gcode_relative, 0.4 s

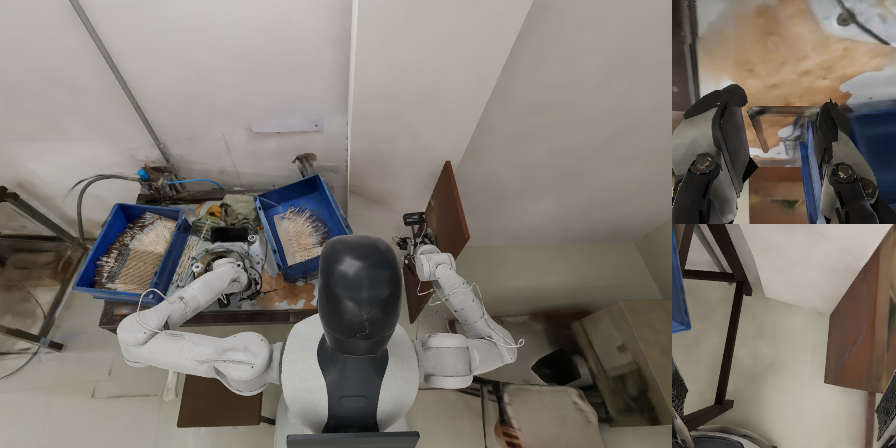R 459 -249 290, 79 10 -60, 12 -99 0, 120. L 344 327 81, 16 -21 -96, 95 29 9, 37. Camera -163 40 1395, 52 -2 -85, -3 -100 1

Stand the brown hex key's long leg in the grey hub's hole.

T2 G91 G1 X0.7 Y10.0 Z22.5 A6.4 B-3.6 C-14.9 S0.0
